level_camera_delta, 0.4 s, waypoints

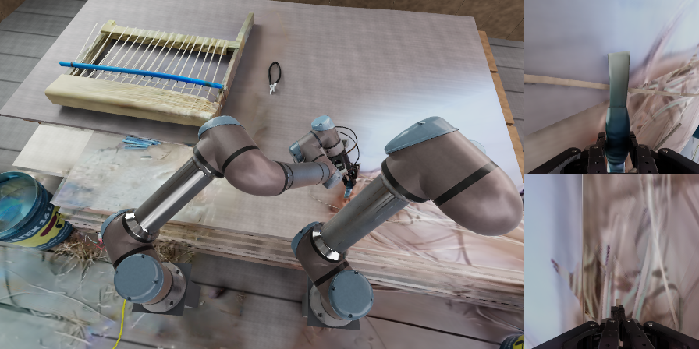R 624 1013 462, -7 100 1, -25 -1 -97, 2. L 384 1055 526, 50 75 -43, 69 -64 -34, 31. Camera 1107, 1 88 47, 100 -1 0

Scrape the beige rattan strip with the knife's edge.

R534486476500500499498 L499501499501500500469
